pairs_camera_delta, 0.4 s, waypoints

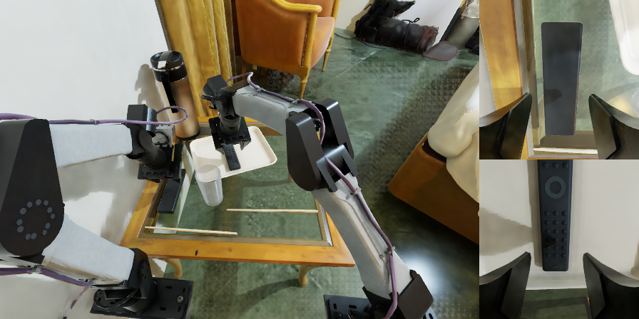R -27 -39 732, -7 29 95, 97 -22 14, 60. L -216 57 661, 7 26 96, 100 1 -8, 65. Camera 567, -5 -69 -73

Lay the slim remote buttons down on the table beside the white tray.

R: position x=+0 y=+0 z=+0 grip=-1 | L: position x=-1 y=-16 z=-8 rotation rx=+2.2 ry=-0.1 rz=-0.1 grip=+1
